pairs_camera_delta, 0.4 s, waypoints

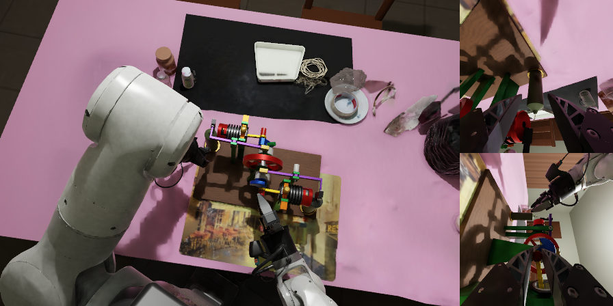R 86 122 836, -38 -88 30, 0 -32 -95, 14. L -83 -29 899, 35 -14 92, -77 -60 20, 46. Camera 960, 0 -33 -95

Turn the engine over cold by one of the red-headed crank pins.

R: position x=-10 y=-1 z=+4 rotation rx=-0.1 ry=+0.0 rz=+0.1 grip=-14 | L: position x=+0 y=+0 z=+0 grip=+1
